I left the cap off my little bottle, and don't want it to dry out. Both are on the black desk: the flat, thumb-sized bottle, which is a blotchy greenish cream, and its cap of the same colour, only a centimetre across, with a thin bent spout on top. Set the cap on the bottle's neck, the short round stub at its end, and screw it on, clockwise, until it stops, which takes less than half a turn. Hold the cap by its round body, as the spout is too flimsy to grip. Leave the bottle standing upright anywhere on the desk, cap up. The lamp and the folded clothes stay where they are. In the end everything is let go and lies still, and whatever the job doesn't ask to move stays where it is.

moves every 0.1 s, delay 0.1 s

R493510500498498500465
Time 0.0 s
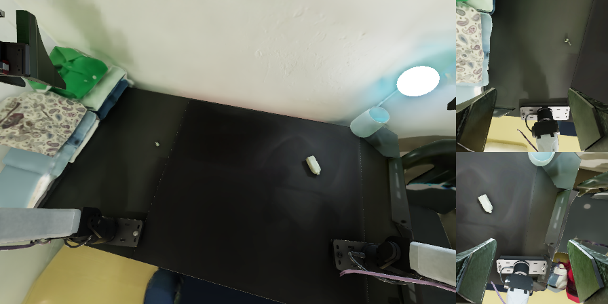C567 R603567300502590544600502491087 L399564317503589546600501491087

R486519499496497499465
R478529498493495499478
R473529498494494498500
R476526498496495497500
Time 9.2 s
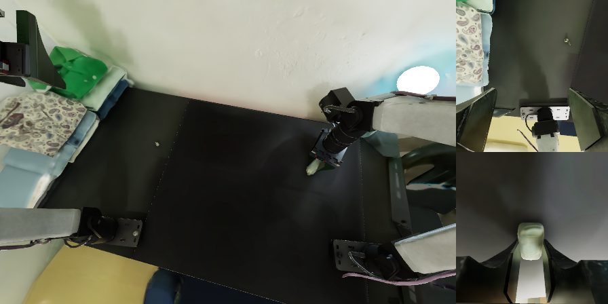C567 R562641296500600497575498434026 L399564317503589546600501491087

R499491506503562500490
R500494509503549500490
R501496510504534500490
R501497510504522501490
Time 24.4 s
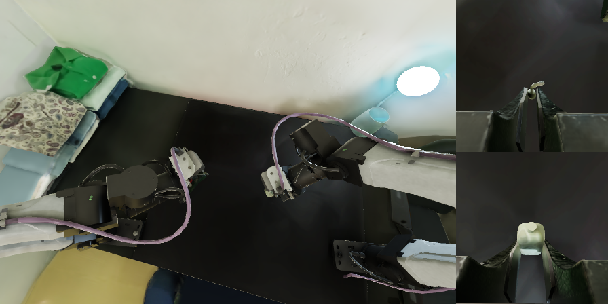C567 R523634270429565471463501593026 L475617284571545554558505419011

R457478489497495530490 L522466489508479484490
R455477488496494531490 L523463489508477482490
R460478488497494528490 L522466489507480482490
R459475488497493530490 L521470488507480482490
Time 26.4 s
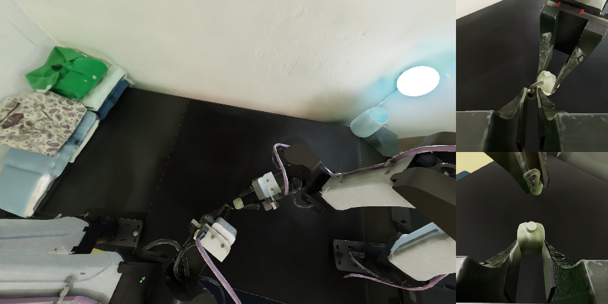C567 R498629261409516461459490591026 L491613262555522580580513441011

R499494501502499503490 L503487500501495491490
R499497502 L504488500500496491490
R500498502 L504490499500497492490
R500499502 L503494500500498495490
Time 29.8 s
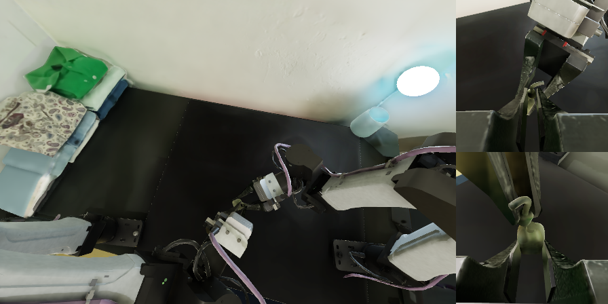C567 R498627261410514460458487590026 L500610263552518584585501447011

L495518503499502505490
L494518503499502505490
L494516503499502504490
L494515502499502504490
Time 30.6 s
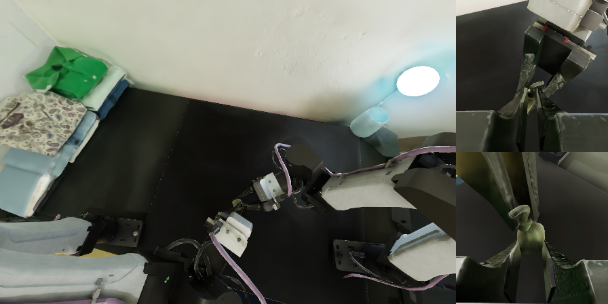C567 R498627261410514460458487590026 L500611263552518584585501447011

L496511502500502504490
L497510501500502504490
R499498500 L497509499500503504490
R499497500 L500500500500500500490
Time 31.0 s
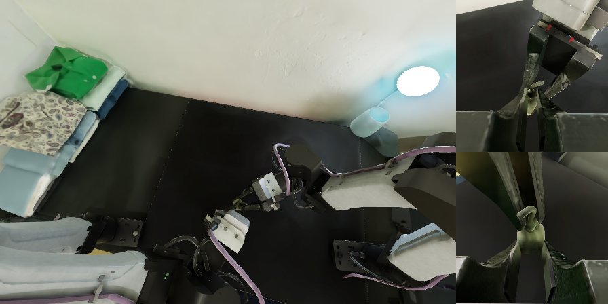C567 R498628261410515460458489590026 L499613264551518584585501448011

R499496501502500502490 L500500500500500500490
R499497501 L501495500
R499497500 L501495500
R499497501 L502495499500507498490
R499497501 L502496499499515498490
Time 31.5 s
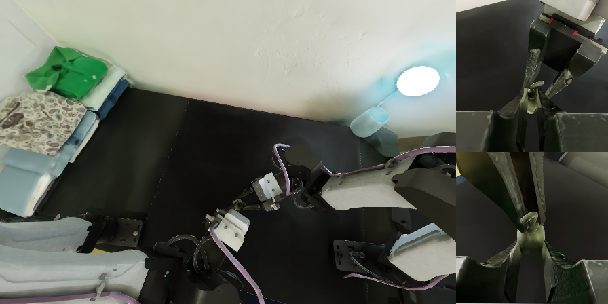C567 R498628261410515460458489590026 L499614264552519583584502446011

R499497501 L502495499498521498490
R499497499 L503494497498526499490
R500496498 L504495496499527500490
R500497499 L503495495500528500490
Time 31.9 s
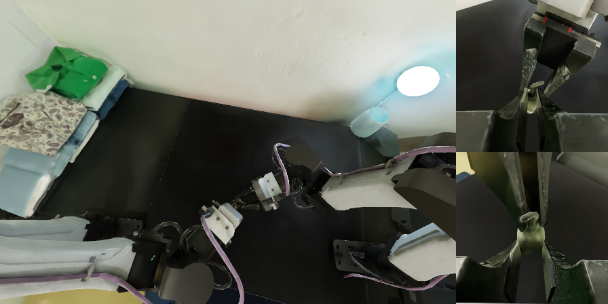C567 R498628262409515461460489591026 L499615265567521571573498432011

R500497499 L503495495500528500490
R500497498 L503495495500528500490
R500498498 L503496494499528500490
R501498498 L503496494499528499490
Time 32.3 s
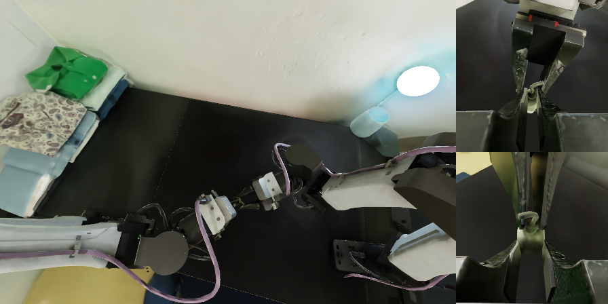C567 R498627262409515462460488591026 L499614266583522551553496415011

R500499498 L503497493499528499490
R500499497 L502497492499529499490
R500498497 L501497492499529499490
R499498497 L501496492499529499490
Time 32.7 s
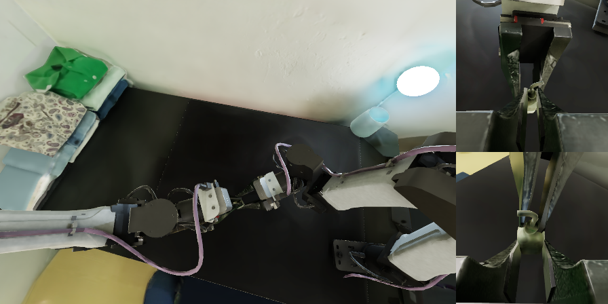C567 R498628262409515462460488591026 L500615267594522527529493404011

R499498497 L500496491499528499490
R499499498 L500497491499528499490
R500500498 L501499492498528500490
R501502499 L501500493498528500490
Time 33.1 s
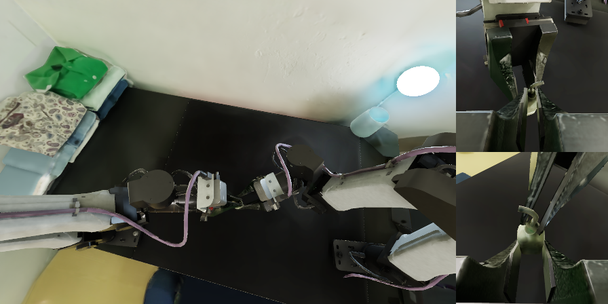C567 R498627262409514461459486590026 L501614267598520500502491400011

R501502500 L501500493498528500490
R501502500 L501500494498527501490
R500502501 L500500494498527501490
R500502502 L500500495498527501490
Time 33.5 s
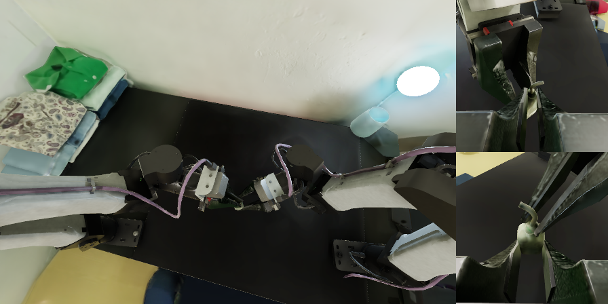C567 R498627261409513460458487590026 L502614266594518473475488404011

R500502502 L499500496498527501490
R500502502 L499500496498527501490
R499501503 L499500496498527501490
R499501503 L499501497498527500490
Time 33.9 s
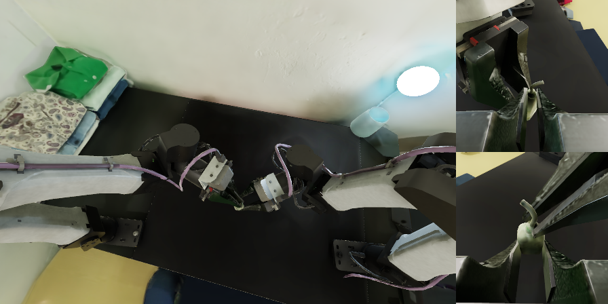C567 R498627261410514460458488590026 L503614266584517448450486414011

R499501502 L500500500500500500490
R499500502 L500500500500500500490
R498499502 L500499500501497500490
R500499502 L502498502498499503490
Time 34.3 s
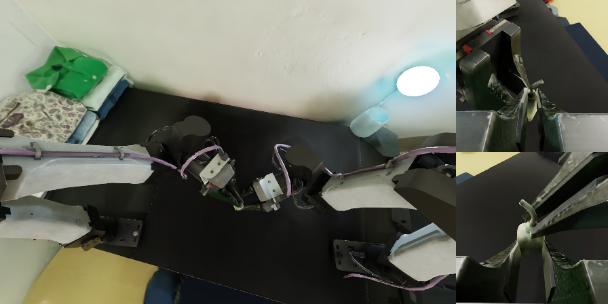C567 R498627261409514460459488590026 L503615266578515440441488420011

L503498501498499503490
L503498501499499503516
L503498501498499503517
L502498501498499503514
L503498502
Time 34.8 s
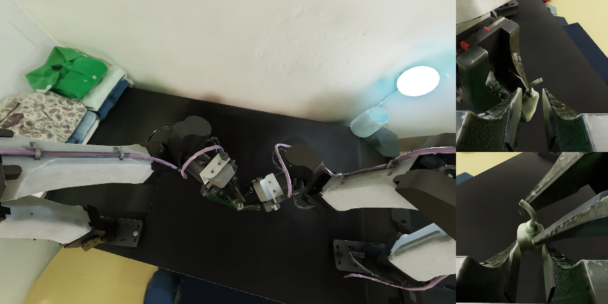C567 R498627261409514460458487590026 L502615266578515439441486421026

L503498502
R500502499 L503499502
R500503499 L502499502
R501503499 L495496506501496499500
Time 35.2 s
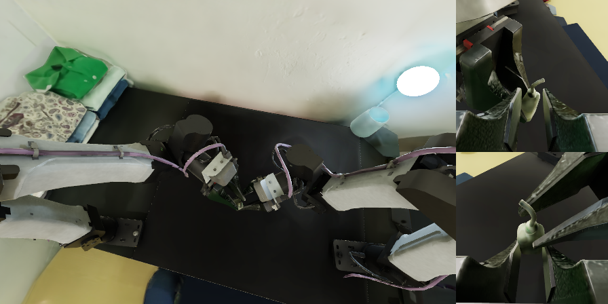C567 R498626261409513460458485590026 L503615266578517440442483420026

R501504500 L487493510502494498500
R501504499 L481488510502488498500
R501504499 L475481510503484498500
R501507499497500497490 L477474505504482496500
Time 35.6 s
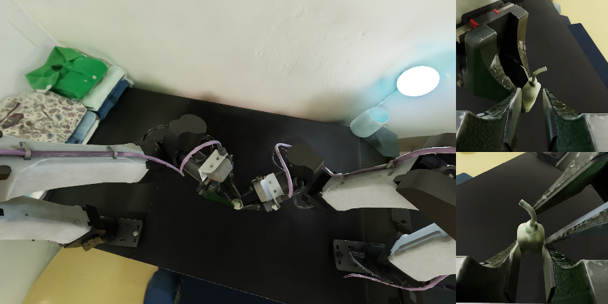C567 R498626261409513460458485590026 L498616268582519445449479417026

R501511500496500496490 L482470505506481494500
R501518499494500493490 L484472505505480495500
R502524498491500491490 L485475506505480495500
R504527496490500490490 L490480507504485495500
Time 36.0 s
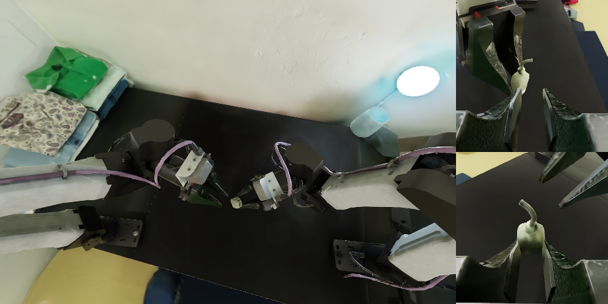C567 R497626262409513460458485590026 L491609268590520461465481408026

R506530495489500489490 L491484505503487496500
R506528494490499489490 L492488504502488497500
R505527495490499490490 L490488501503489497500
R505526494491499490490 L490488501503490497500
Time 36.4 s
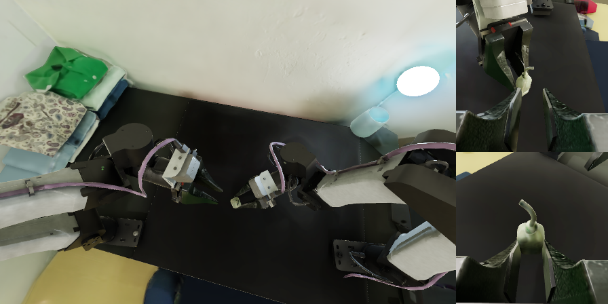C567 R497629262410515459458491590026 L488605270595519475478483404026

R506524493492499491490 L492492499502493498500
R507524493493499492490 L493496499501494499500
R506524494494500493490 L493497498501494499500
R506526494494499494490 L492495498502494499500
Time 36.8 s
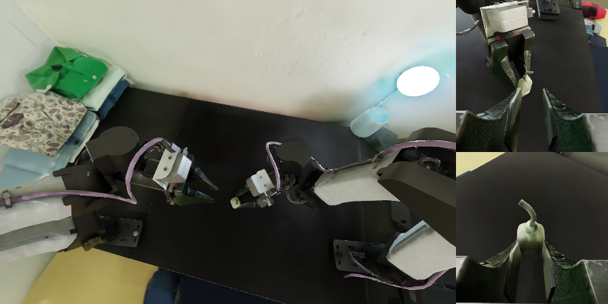C567 R497632262411517459457495590026 L486603270596519482485484402026

R505524495495499494490 L493494498502495498500
R504518496496500496490 L495495499502497498500
R504513496497499497490 L496498498502498498500
R504513496497499497490 L497499497502499498500
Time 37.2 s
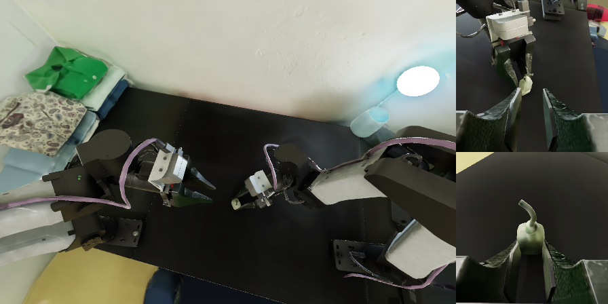C567 R497635262411518458457498590026 L485602270597520486489484402026

R504513495497499497490 L497497497503500497500
R504513495497499497490 L498496497503500497500
R504510496497500497490 L499495498503500496500
R502505497 L500495500503500497500
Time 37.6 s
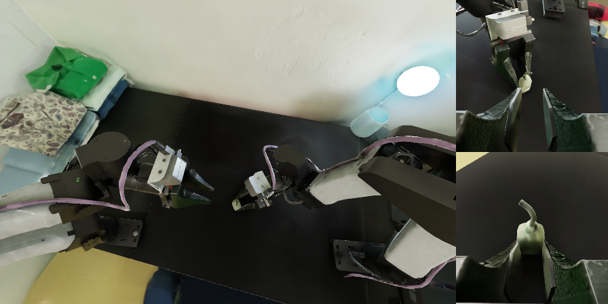C567 R498637261411519458457501590026 L484602270597520487490484402026

R502503498 L501496501502500497500
R502502498 L502494502502500497500
R502502499 L502494502502500497500
R501502498 L501496501
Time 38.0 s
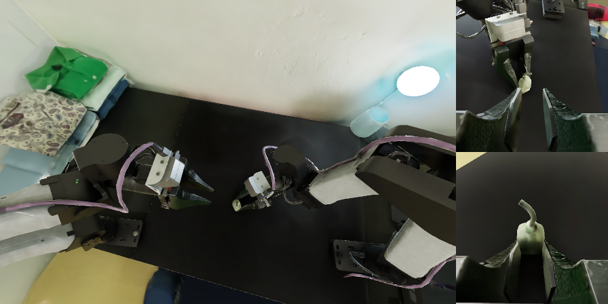C567 R498637261411519458457501590026 L484602269597519487490485402026

R501502498 L501498501
R502502499
R502502499
R502502499
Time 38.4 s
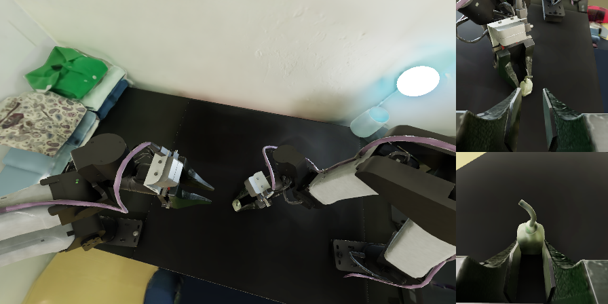C567 R498637261411519458457501590026 L484601270598518487489486401026

R501502498
R501502499
R501502499
R501502499
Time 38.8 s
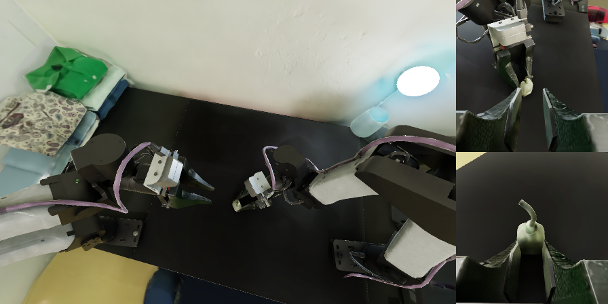C567 R498637261411519458457501590026 L484601270598518487489487401026

R501502499
R501501499
R501501499
R501502499
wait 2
R501501500499500499536
R501501500499500499536
R501501500500500499531
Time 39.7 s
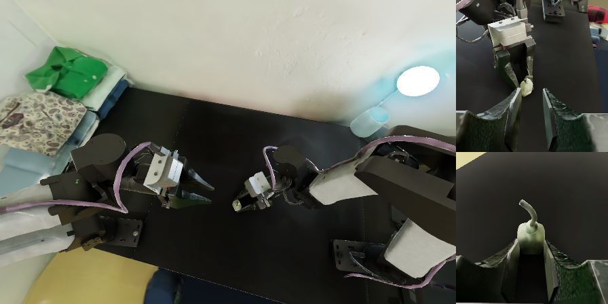C567 R498638261412519458457502590044 L484601270598518487490486401026

hold
R499498501
R499498501
R499498501
R499498502
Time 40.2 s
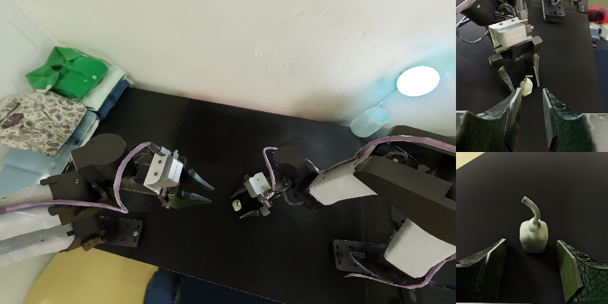C567 R498638260412520457457503590061 L484601270598518487490486401026

R499498502
R507495506
R516492510
R529482516
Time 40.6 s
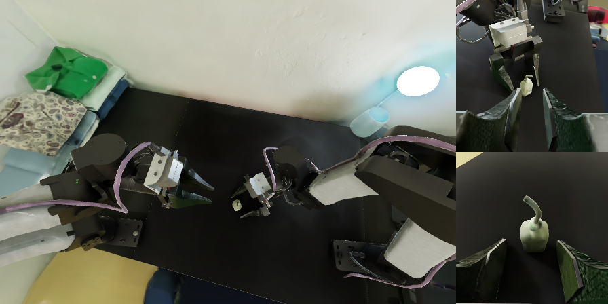C567 R499638261412520457457502590061 L484601270598518487490486401026

R538474519
R534469513501497503500
R527471505500495503500
R514482498499494503500
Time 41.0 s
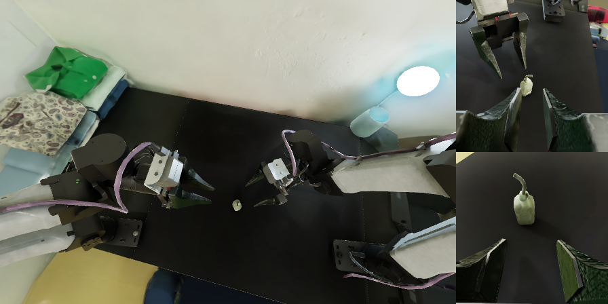C567 R510632269410522462462502592061 L484601270598518487490486402026

R508489493499495503500
R503492494499496503500
R500490499501497504500
R498489501502498505500
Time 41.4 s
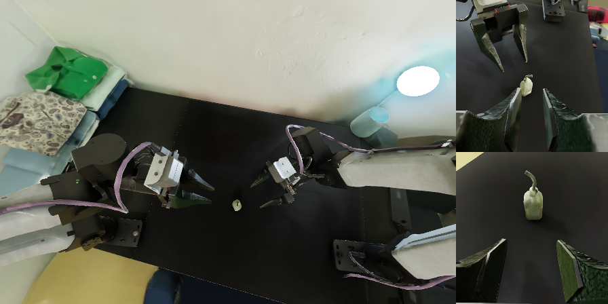C567 R513631267412523458458505591061 L484601270598518487490486402026

R496487504503498506500
R496488505503499506500
R496490505503499505500
R498494503502500503500
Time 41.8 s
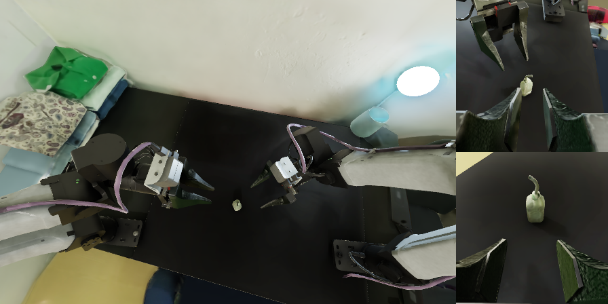C567 R513629267412520457457504590061 L484601270598518487490486402026

R498497502
R499499502
hold
hold
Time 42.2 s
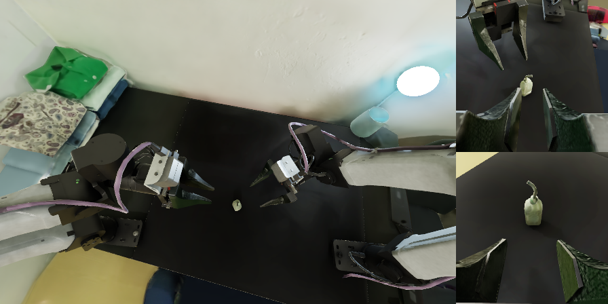C567 R512628267412519457457502590061 L484601270598518487490486402026

hold
hold
R501502499
R501502499
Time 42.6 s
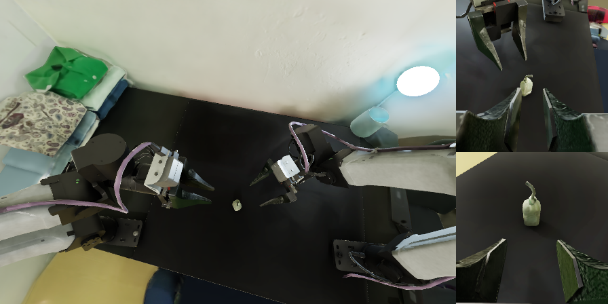C567 R512628268412519457457500590061 L484601270598518487490486402026

R501502498
R501502498
R501502498
R501502498
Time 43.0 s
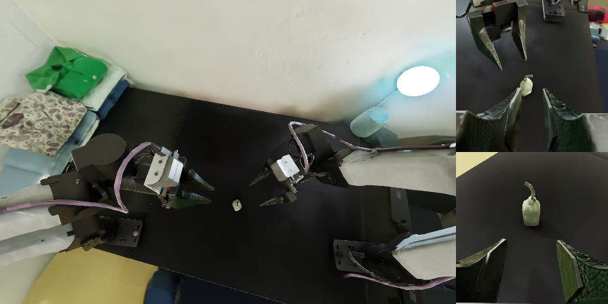C567 R512628268411519457457501590061 L484601270598518487490486402026

R501502499
hold
hold
hold
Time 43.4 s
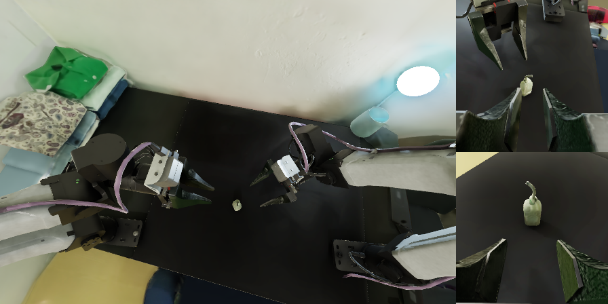C567 R512628268411519457457502590061 L484601270598518487490486402026

hold
hold
hold
hold
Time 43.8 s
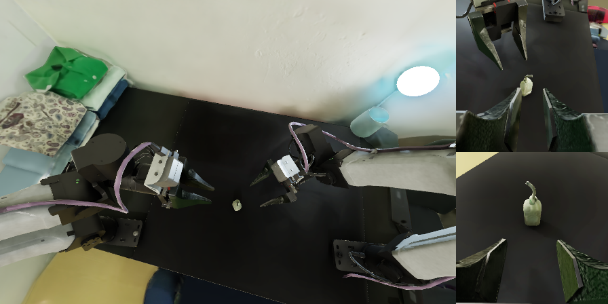C567 R512628268411519457457502590061 L484601270598518487490486402026

hold
hold
hold
hold
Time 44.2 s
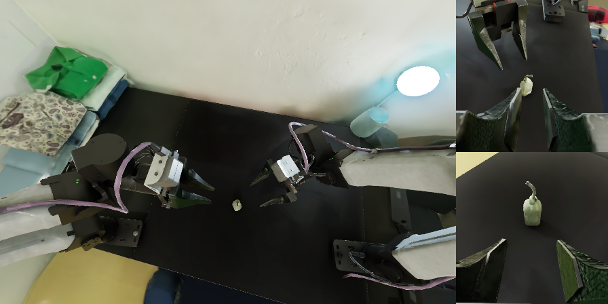C567 R512628268411519457457502590061 L484601270598518487490486402026

hold
hold
hold
hold
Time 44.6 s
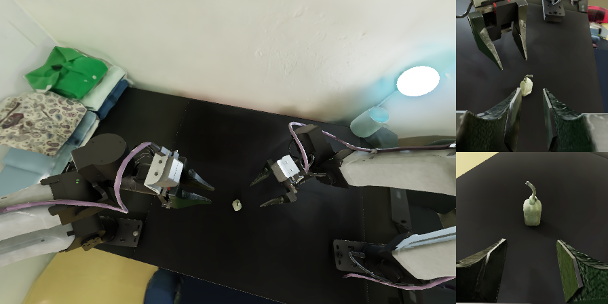C567 R512628268411519457457502590061 L484601270598518487490486402026

done
